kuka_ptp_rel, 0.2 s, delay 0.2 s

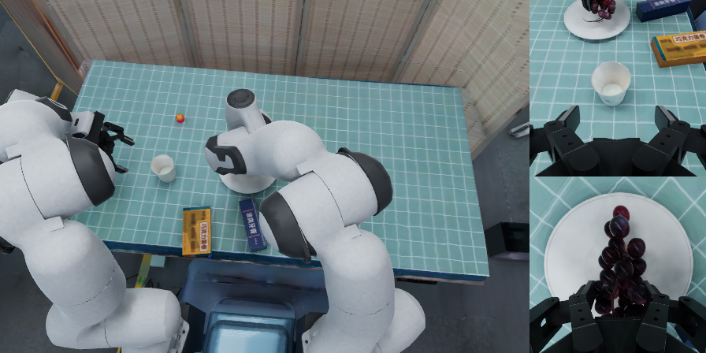R joints 35 28 -5 -118 3 145 32, 512 45 63, -1 0 -100, -76 -65 1, 51. L joints 7 17 26 -124 -42 108 103, 453 389 145, -1 -64 -77, -100 0 1, 85. Camera -28 -44 1160, 40 2 -91, 7 -100 1

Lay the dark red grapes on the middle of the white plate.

R: PTP_REL {A1 -0.20, A2 -0.08, A3 0.18, A4 -0.04, A5 -0.16, A6 0.00, A7 0.11}
R: GRIP(11.3)
